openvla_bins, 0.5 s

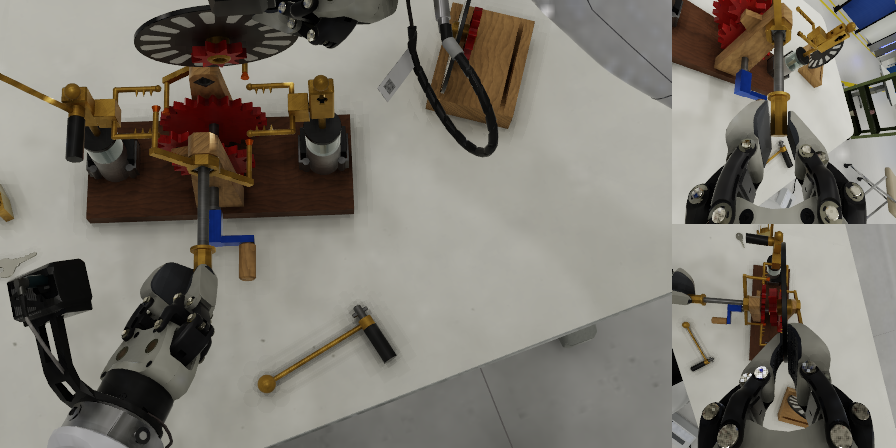R -51 -156 701, -69 17 70, -10 -98 15, 4. L -117 47 802, 31 -73 61, 71 -24 -66, 16. Camera 925, 0 -31 -95

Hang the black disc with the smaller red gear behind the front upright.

111 140 156 97 131 138 0 128 128 128 128 128 128 0
